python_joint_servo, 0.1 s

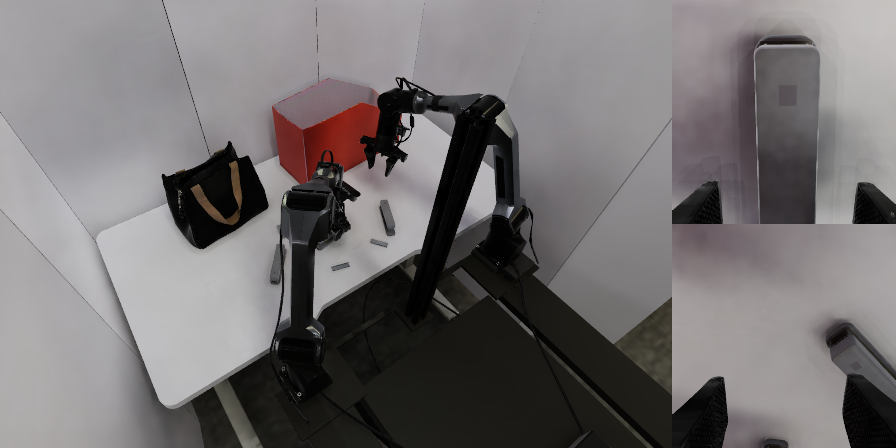R joints 11 114 -87 8 69 80, 371 -181 117, -4 14 -99, -93 -37 -1, 51. L joints -43 122 -85 2 58 37, 306 38 38, -3 3 -100, -99 -16 2, 55. Camera -331 437 992, 53 -35 -78, -55 -84 0
right.servo_j([0.191, 1.984, -1.515, 0.140, 1.204, 1.389])
right.gripper.move(0.051)
left.servo_j([-0.746, 2.131, -1.487, 0.039, 1.005, 0.650])
left.gripper.move(0.055)

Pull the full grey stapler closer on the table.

right.gripper.move(0.050)
left.servo_j([-0.748, 2.157, -1.478, 0.040, 0.961, 0.628])
left.gripper.move(0.054)
